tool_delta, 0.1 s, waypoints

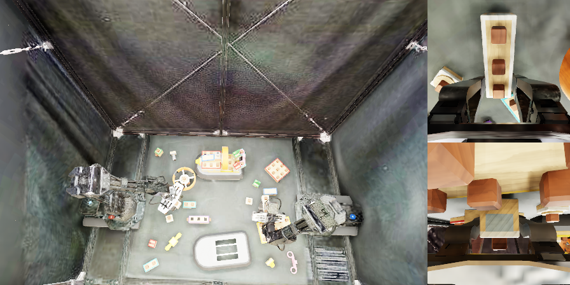R 251 1201 256, 3 51 86, -100 -2 4, 31. L -188 1209 253, 8 100 -5, 53 0 85, 31. Camera 1228, 0 90 44, 100 0 0

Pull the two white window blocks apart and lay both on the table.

R506499503500498498470 L499500499500500501469
